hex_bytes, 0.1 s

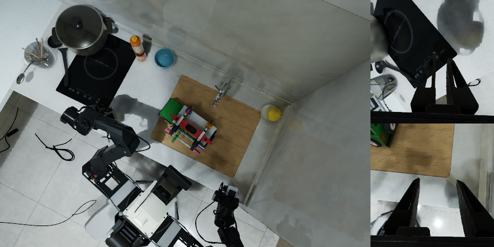R 198 1256 -92, 25 70 67, 93 1 -36, 45. L -378 1244 259, 16 82 55, 22 51 -83, 12. Camera 1458, 1 99 16, 100 -1 0

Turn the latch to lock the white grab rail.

80080080080080080014F8008057FB8008008006A9
